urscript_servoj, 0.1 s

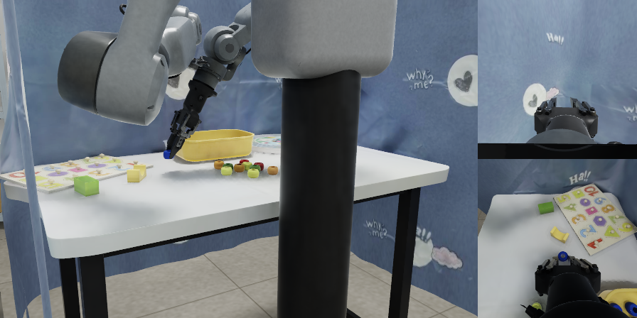R joints 22 71 -94 88 69 -25 -13, 413 118 54, 1 48 -88, 100 0 1, 27. L joints 69 -67 -7 -122 -21 17 -69, 476 315 303, 81 57 -8, 58 -82 0, 39. Camera -556 464 268, 85 -48 -22, -49 -87 0
servoj([0.3791, 1.2366, -1.6367, 1.5410, 1.2095, -0.4281, -0.2211]) # right
rq_move(177) # right
servoj([1.2108, -1.1661, -0.1154, -2.1351, -0.3682, 0.3048, -1.2029]) # left
rq_move(143) # left

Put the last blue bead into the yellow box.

servoj([0.4945, 1.1792, -1.6514, 1.6071, 1.2115, -0.5103, -0.2391]) # right
rq_move(232) # right
rq_move(142) # left
